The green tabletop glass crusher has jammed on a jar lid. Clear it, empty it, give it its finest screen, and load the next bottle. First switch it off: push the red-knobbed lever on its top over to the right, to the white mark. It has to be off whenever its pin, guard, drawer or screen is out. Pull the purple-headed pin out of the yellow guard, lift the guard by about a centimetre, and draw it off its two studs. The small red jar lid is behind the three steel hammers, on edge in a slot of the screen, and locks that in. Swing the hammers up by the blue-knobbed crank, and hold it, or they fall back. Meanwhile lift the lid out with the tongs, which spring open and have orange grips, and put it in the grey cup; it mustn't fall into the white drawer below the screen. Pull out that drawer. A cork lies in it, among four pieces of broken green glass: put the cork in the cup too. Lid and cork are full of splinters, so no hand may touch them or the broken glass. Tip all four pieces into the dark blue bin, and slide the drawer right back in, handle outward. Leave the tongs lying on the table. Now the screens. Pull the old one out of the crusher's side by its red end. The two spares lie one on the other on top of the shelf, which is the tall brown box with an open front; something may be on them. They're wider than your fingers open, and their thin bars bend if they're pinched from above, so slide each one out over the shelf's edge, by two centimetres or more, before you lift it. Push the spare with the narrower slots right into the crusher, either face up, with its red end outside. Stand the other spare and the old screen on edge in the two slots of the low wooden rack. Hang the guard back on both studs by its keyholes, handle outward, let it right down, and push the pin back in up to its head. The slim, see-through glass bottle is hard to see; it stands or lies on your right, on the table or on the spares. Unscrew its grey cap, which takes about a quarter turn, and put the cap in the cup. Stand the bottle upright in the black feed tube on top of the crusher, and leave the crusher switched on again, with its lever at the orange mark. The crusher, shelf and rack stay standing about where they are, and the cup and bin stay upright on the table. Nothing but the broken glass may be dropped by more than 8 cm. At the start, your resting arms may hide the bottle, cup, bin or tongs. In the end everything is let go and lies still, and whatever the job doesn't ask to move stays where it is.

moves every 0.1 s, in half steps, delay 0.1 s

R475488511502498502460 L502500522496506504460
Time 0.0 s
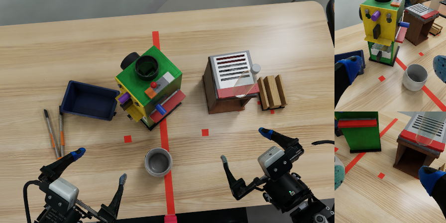C574 R539657277450540577582493557094e572619186 L469648265550525583586495449094e439618172

R453474525503496506460 L506500543493512507460
R457472524505496507460 L506494537497510506460
R455470525505496507476 L508496537495512506465e463510548
R447472529503496506488 L509500545491514507477e455510564
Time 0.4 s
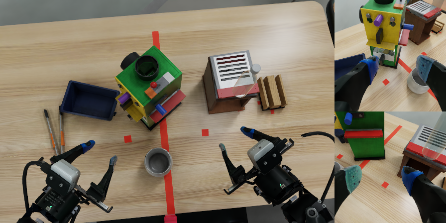C574 R532654280447539576580493559046e572622189 L469648272553530579583497445043e435621178

R434460533507494511500 L506496559493516511490
R455470524505496509500 L506498539495510506500
R455470524503496508500 L506498539495512506500
R447470529503496508500 L509502545489516507500e476504572
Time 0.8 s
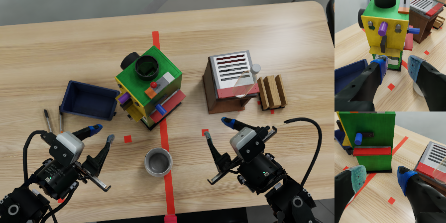C574 R523650284443535575578495562039e569627193 L470647281557536574579499439027e429623189

R432460533507494511500 L508494559493516509500e475502586
R453470525505496507500 L506498541495510508500
R455472525503496506500 L505500531495510506500
R449472531503496506500 L507502529493510505500
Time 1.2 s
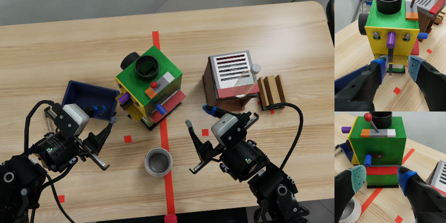C574 R513644289439530573576497565039e565633200 L471647290561542567574499433027e425624202

R436466534505494509500 L506498537493510505500
R457478524504496504500 L510498523496508502500e490490539
R461486526502496504500 L505498511e486484519
R461494530 L502504500
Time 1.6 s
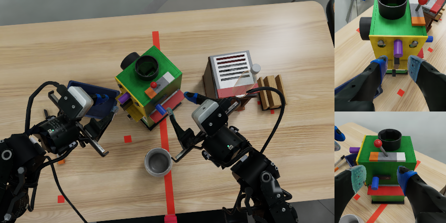C574 R502639295435526572574498568039e559637209 L472647295564547561569499428027e425624211

R459492530502498504500 L504502498
R470494521 L504502498
R480500520 L504502498
R482502520 L504502498e487486505
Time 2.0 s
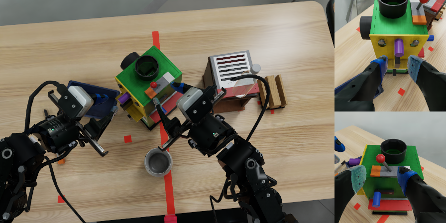C574 R496638299434525571573498569039e555639215 L472647295564548561569499428027e423623211

R484504518 Le485482505
R486504515
R489502513
R489500513
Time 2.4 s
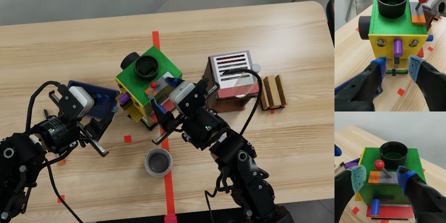C574 R493639302434525571573498569039e553639218 L472647295564548560569499428027e422621212

R489500513
R489502511e502498516
R493500507e505498513 Le490488503
R498500502 Le492488503
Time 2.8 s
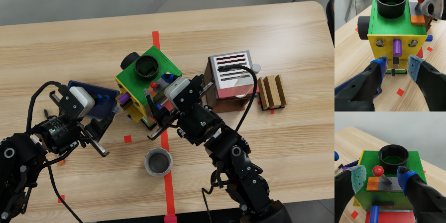C574 R491640304434525571573498568039e552639221 L472647295564547560569499428027e422621212

R500498502
hold
hold
R511500511 L506504505
R520500520 L513508509
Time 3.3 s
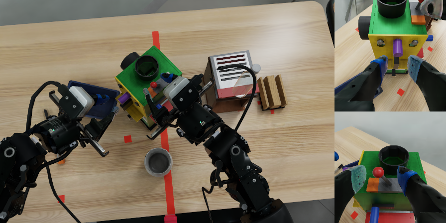C574 R491640305434525571573498569039e552639221 L472648295564548560569499428027e421620213

R528500525 L517510514
R526496523 L517510512
R524498521 L513508509
R518500516 L508506505
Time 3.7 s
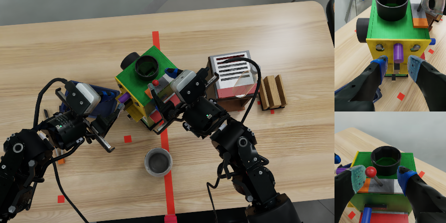C574 R494639307432524570572499570039e554639224 L475649297564547561569499428027e423622215

R517502514 L506504505502500500500
R517502514 L506504505e495494510
R520500516 L510504505e497494512
R520500516 L508506505
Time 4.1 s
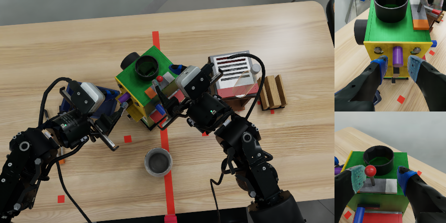C574 R496640309433525570572499570039e554638225 L476650298564547561569499428027e424622216

R519500514 L505506507
R513500509 L506502505500502500474
R509498507 L504500502500502500474
R509498507 L502500500502500500487
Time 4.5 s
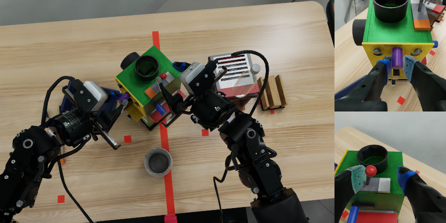C574 R497640311433525570572499570039e555638226 L477651299564547560569499428014e424622217

R509498507 L500498502502500500488
R509498507 L500498502500498500488
R509498507
R508498505
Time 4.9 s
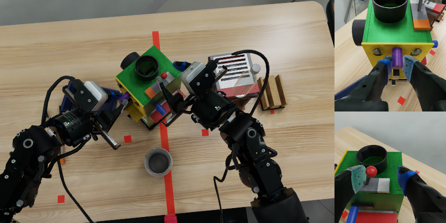C574 R498640311433525570572499569039e555638226 L477651299564547560569499427013e424622217

R504500502
hold
hold
hold
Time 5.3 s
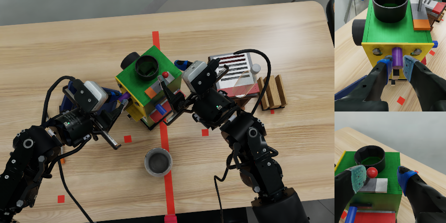C574 R498639311433524570572499569039e556638225 L477651299564547560569499427013e424622217

R516496482 L482500484
R532490461500500502500 L463500468
R530510443498500500495 L460504456500504502490
R517532435496500498495 L469506455500508502490
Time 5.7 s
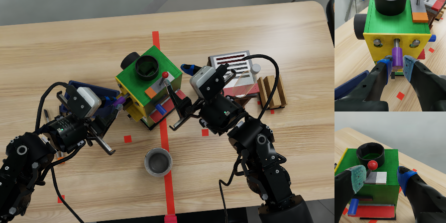C574 R503639308434524571573499568038e558638221 L473651295564547561569499428013e421620213

R502536440 L480506462500510500490
R493544447496498498500 L499516448498514500490
R485550450496498498500 L511526433498516500490e483470472
R479556448492496497500 L518532421496516500490e483468472
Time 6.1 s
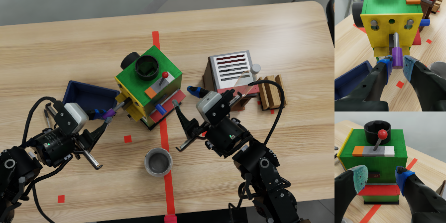C574 R505646299436526572574498567035e561637212 L469653288566546559566501425013e418615208

R478550456492496499500 L520536422496514500490
R480542462494496499500 L524536422496514498490
R482538464 L524538422494512497490
R485524474 L518526446494508497490
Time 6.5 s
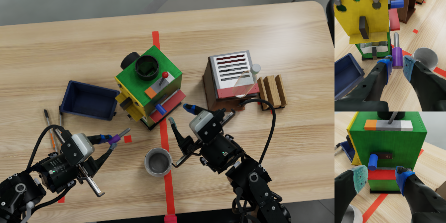C574 R503654292436530571574497567035e561636206 L472659275570546555561502420013e416610203

R488514483 L520528446494510497490
R489502491 L522532440498510498490
R489502491 L526544424494512499490
R489502491 L518528448494508497490
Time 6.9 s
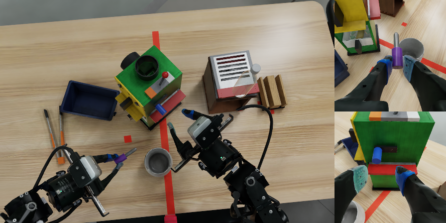C574 R503656291436530571574498568035e561636205 L475664267572546552557503418013e416610200

R489502491 L521530454494506497490
R493502493 L527538449496508498490
R496502496 L533552431492510497490
L519534454494506497490
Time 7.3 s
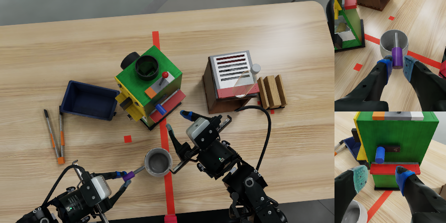C574 R502656290435530570573499568035e561636205 L480671257575547547552503415013e417612198

L522538460494506497490
L532546459496508498490
L541558450494510497490
L524538466494506499490
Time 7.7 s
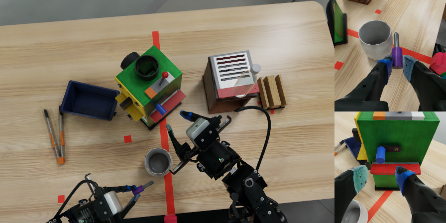C574 R502656290435530570573499568035e561636205 L485679250577546544549502413013e421617196

L526540479494506499490
L538552486496508500490
L546556485496510498490
L529540489496508498490
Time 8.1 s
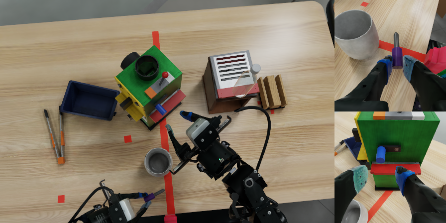C574 R502657290435530570573499568035e561636205 L490687246578547541546502411013e425623196

L519534496496506500490
L518532500496504500490
L522530498496504498490
L518526498496504498490
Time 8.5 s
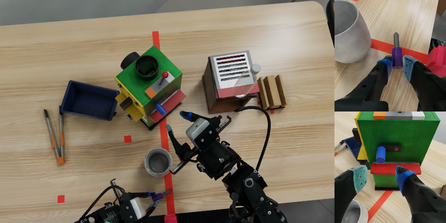C574 R502657290435530570573499568035e561636205 L494694246579547539543502410013e431628198

L512522497494504499490
L509512495496504500490
L505510494
L505514492
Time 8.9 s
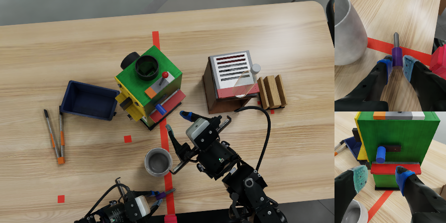C574 R502657290435530570573499568035e561636205 L497698247580547538542502409013e434631200

L503516494
L503516494
L502516496
L504510496496502498524
